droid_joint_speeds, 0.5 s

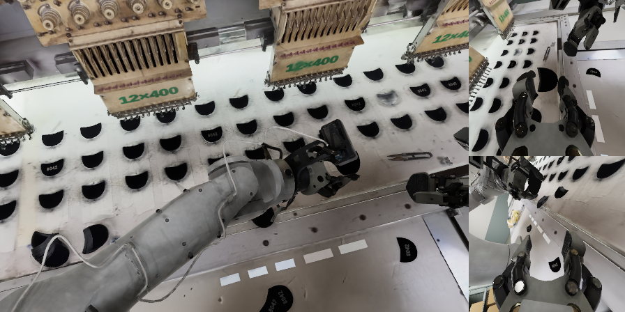R joints -94 0 61 -107 15 -43 14, 321 -233 103, 34 89 -32, 53 -46 -71, 62. L joints 25 -59 -6 -91 43 -22 0, 398 -110 135, 11 -95 -29, -99 -7 -13, 41. Camera 184 171 697, 45 -11 -89, -24 -97 0

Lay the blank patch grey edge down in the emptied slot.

[0.11, -0.44, -0.02, 0.22, 0.60, -0.02, 0.30, 0.49, 0.29, -0.27, -0.12, 0.38, 0.06, -0.08, 0.68, 0.68]
